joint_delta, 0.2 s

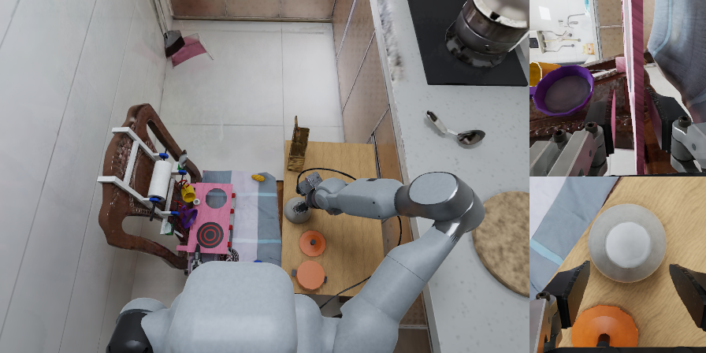R joints 50 56 -124 105 119 -20 11, 454 -165 213, 19 15 -97, 60 -80 0, 68. L joints 93 -72 -5 -71 61 18 -59, 297 233 102, 99 10 1, 1 0 -100, 24. Camera 28 -34 1420, 41 2 -91, 5 -100 1

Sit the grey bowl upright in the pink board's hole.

R479551505436475450437501 L527498501499500502477501
